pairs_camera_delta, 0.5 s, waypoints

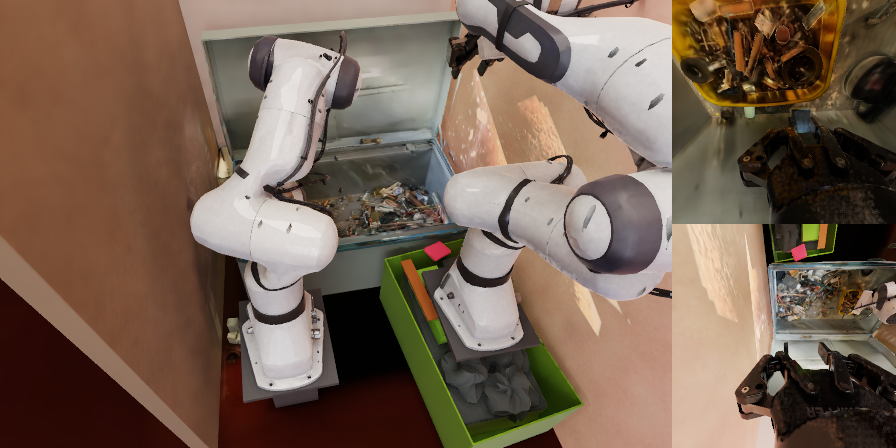R 289 -333 910, -5 36 93, -98 15 -11, 56. L -258 56 1343, -28 66 69, 15 74 -65, 33. Camera 1138, -1 -65 -76

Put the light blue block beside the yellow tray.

R: position x=+0 y=+0 z=+0 grip=-1 | L: position x=-2 y=+19 z=+22 rotation rx=+0.1 ry=-0.2 rz=+0.2 grip=-33
